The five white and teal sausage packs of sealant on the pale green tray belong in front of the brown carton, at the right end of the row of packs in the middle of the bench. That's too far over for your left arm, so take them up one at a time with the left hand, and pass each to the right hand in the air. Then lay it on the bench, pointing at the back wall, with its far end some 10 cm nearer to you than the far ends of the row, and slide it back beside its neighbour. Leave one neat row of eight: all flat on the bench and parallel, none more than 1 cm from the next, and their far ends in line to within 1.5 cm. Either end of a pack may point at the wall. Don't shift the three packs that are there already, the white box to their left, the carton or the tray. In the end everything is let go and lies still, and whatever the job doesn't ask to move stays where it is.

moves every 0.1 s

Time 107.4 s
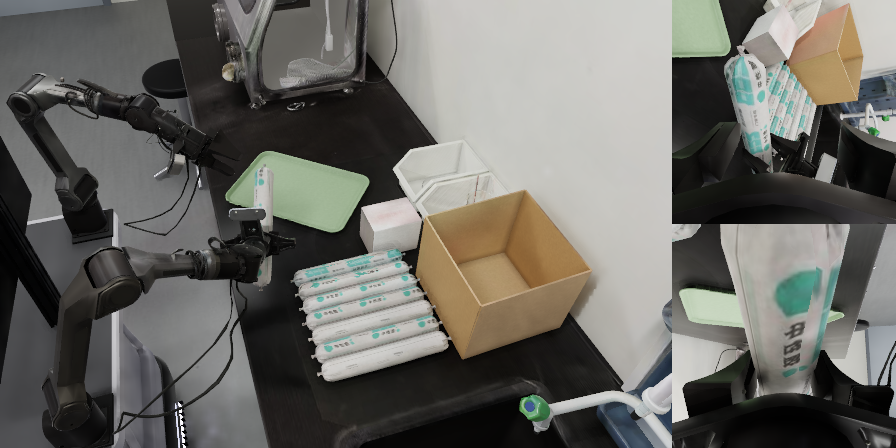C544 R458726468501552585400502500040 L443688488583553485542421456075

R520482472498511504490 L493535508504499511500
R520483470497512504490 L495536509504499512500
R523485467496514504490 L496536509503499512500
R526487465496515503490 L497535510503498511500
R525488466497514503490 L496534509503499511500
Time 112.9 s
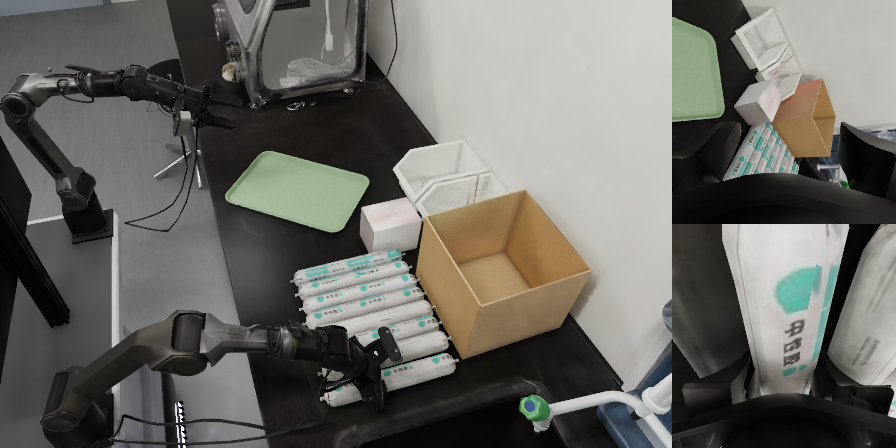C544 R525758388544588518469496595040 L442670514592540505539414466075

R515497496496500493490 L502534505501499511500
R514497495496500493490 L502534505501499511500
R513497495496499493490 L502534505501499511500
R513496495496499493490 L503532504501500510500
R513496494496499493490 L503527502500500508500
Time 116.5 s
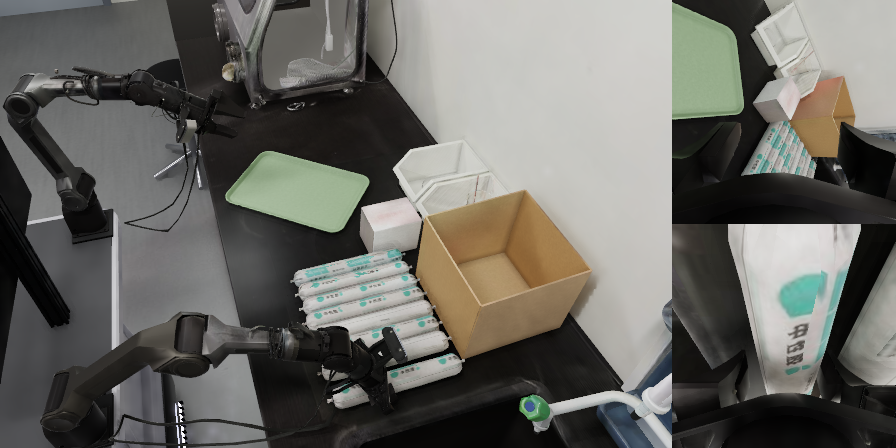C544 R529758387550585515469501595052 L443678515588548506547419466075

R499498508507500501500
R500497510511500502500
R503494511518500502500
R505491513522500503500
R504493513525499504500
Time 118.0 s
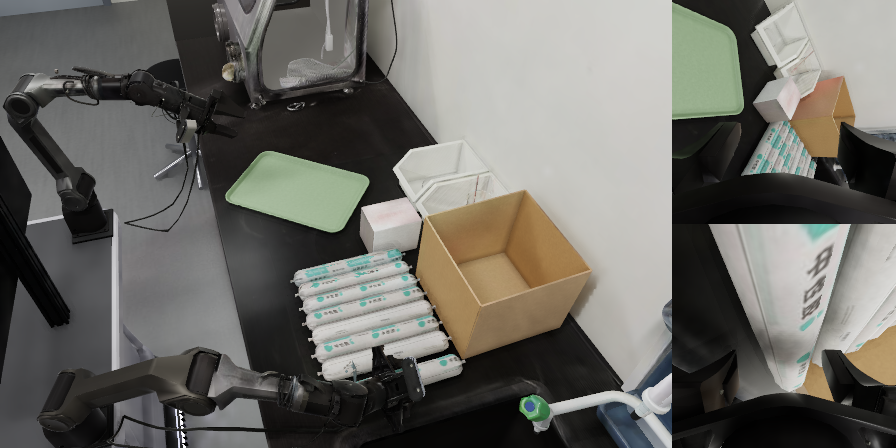C544 R538753389555564554477449583067 L443678515588548506547419466075

R485497548506496502500
R484498545506495503500
R485497540506495503500
R486497535507494504500
R487497530507494504500
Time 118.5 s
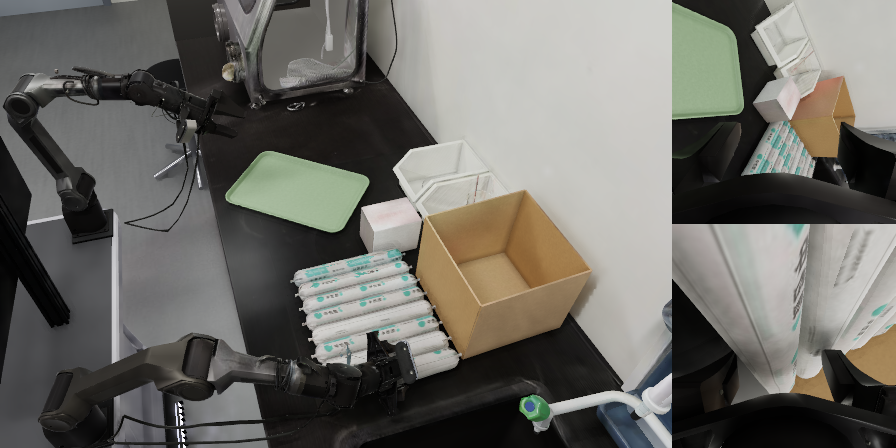C544 R536753396555563554476450583067 L443678515588548506547419466075

R488497526507495504500
R489497525507495504500
R488497525507495504500
R488497526507495504500
R489497522506494503500
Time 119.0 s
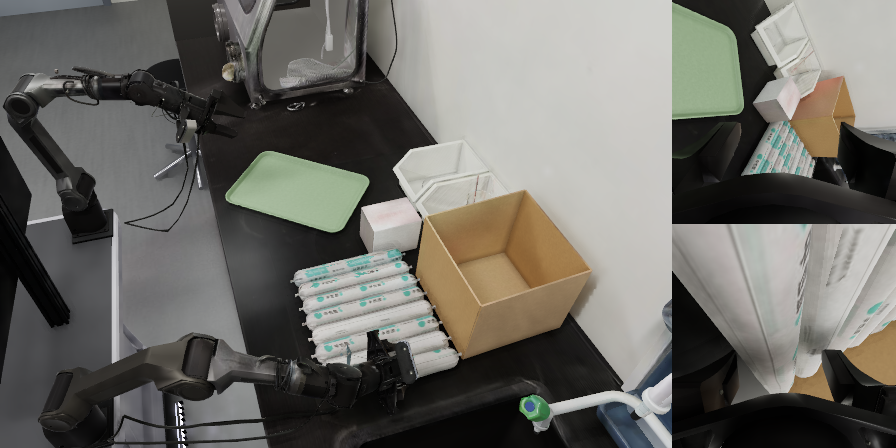C544 R536752397555562555477447582067 L443678515588548506547419466075

R490497518504494503500
R493496509503494503500
R496496500503494503500
R499496492503495503500
R501497484502497502500
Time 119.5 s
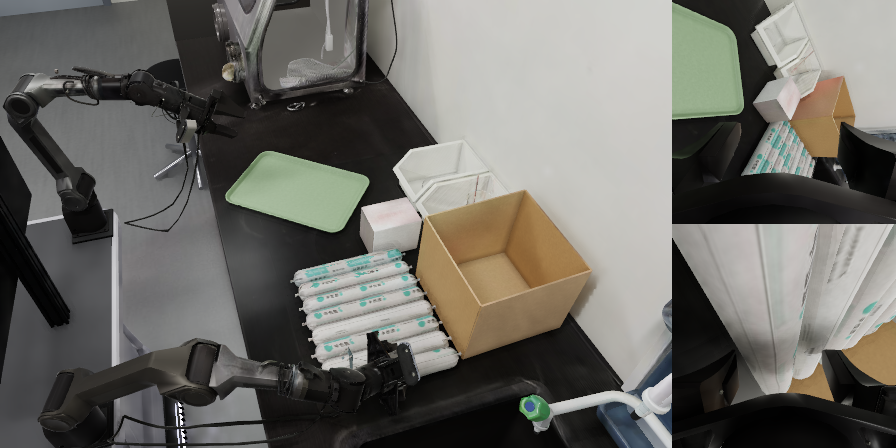C544 R535752397551562560474445579067 L443678515588548506547419466075

R500493482
R498489480501500502500
R492481477
R486470475500501502500
R476462473
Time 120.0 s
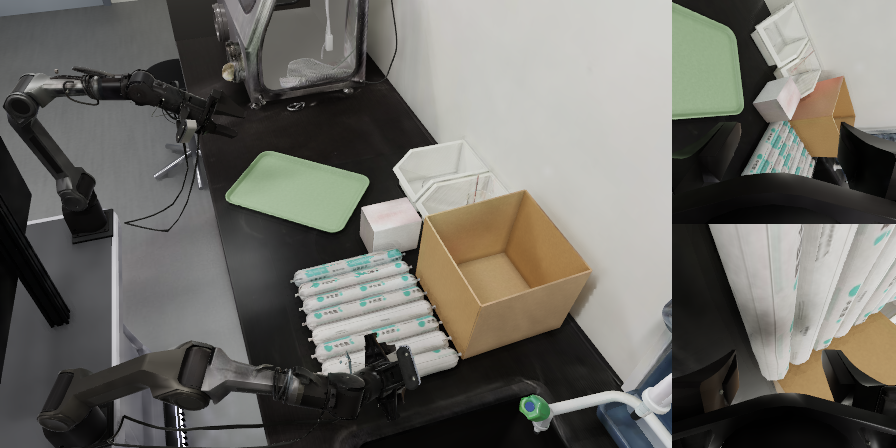C544 R532744391550562561474443578067 L443678515588548506547419466075

R467461473500501502500
R458462474
R453461476
R457464479501500500500
R462467481
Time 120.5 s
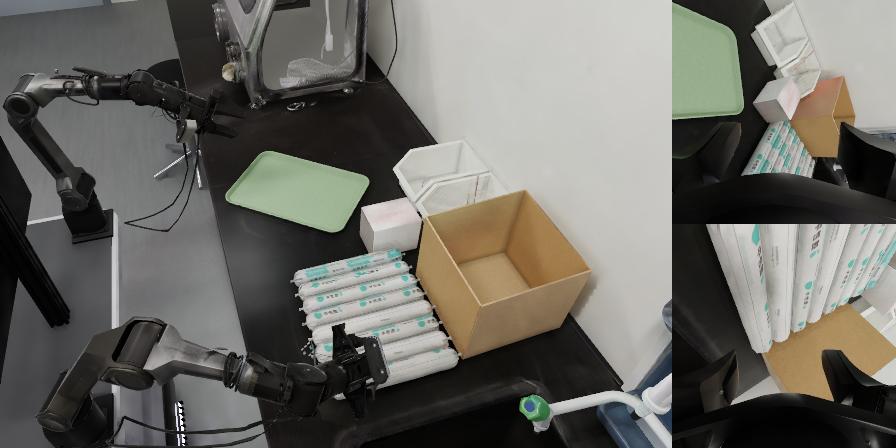C544 R516724383551562560474445579067 L443678515588548506547419466075

R475479485501501499500
R485489489
R493501492
R497508494502501503500
R498511495502500503500
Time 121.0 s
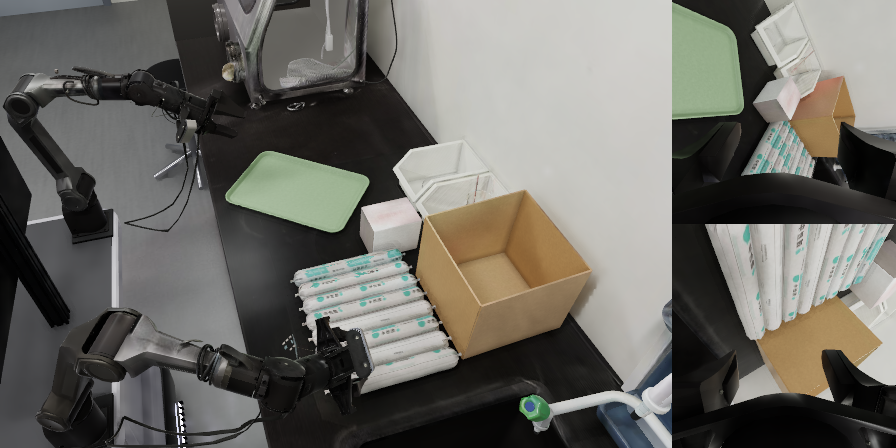C544 R511716381553561559472446580067 L443678515588548506547419466075

R499512495502500503500
R499511495502500503500
R499511495502501503500
R499511496501501503500
R500510498
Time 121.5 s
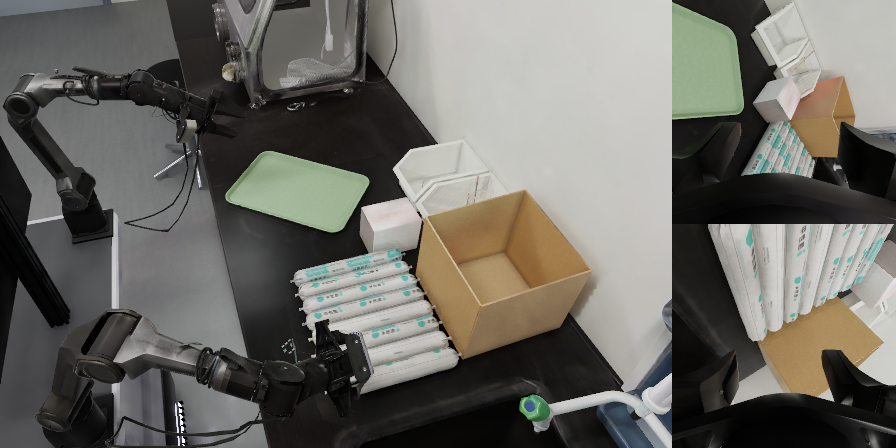C544 R511717380553561560473445579067 L443678515588548506547419466075

R501508499
R500505500
R500502499
hold
hold
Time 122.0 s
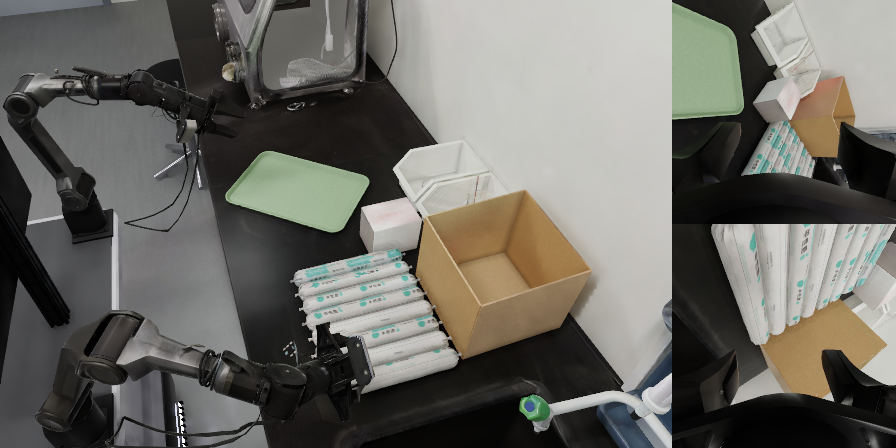C544 R511719379552561560474444579067 L443678515588548506547419466075

hold
hold
hold
hold
hold
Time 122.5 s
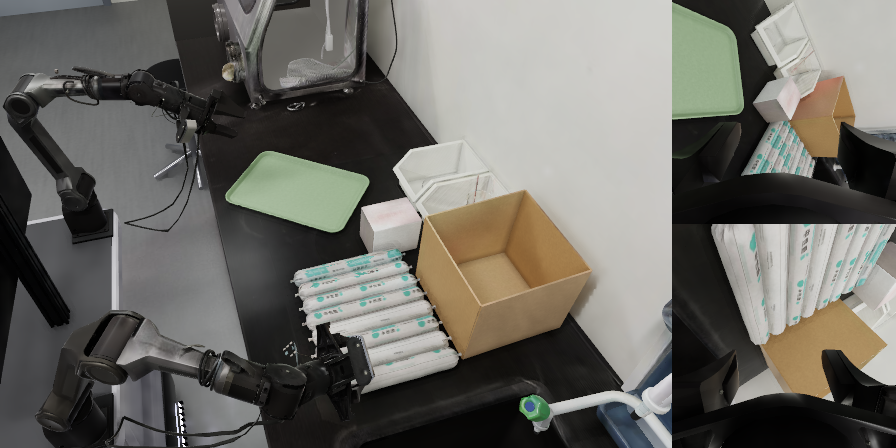C544 R511719379552561560474444579067 L443678515588548506547419466075

hold
hold
hold
hold
hold
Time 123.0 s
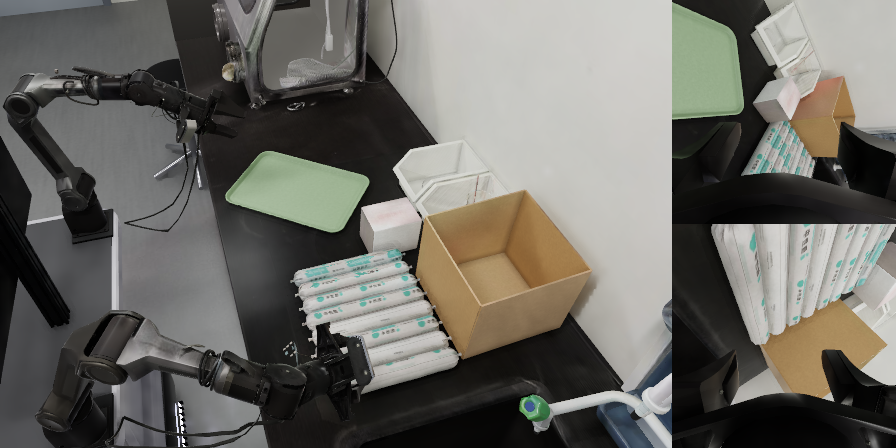C544 R511719379552561560474444579067 L443678515588548506547419466075

done
